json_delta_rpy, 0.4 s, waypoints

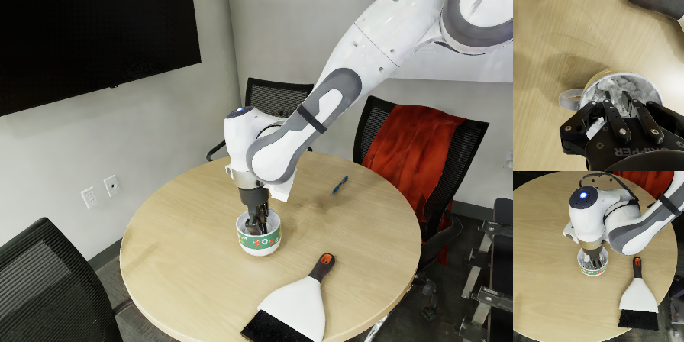R 690 96 48, -8 0 -100, -33 94 2, 27. Camera 311 581 587, 53 -69 -48, -82 -57 -10

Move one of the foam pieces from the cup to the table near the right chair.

{"arm": {"position": {"x": 3.8, "y": -0.3, "z": -3.9}, "rotation": {"roll": 0.5, "pitch": -0.1, "yaw": 0.2}}}
